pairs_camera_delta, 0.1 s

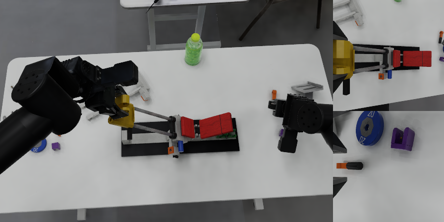R 386 -21 1137, 5 -15 99, -99 -11 4, 37. L -118 -15 880, 44 30 85, 5 93 -36, 43. Camera 1107, 0 -37 -93

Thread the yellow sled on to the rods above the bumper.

R: position x=+0 y=+0 z=+0 rotation rx=-0.1 ry=+0.1 rz=+0.0 grip=+1 | L: position x=+18 y=+6 z=+18 rotation rx=-0.2 ry=-0.1 rz=+0.0 grip=-43
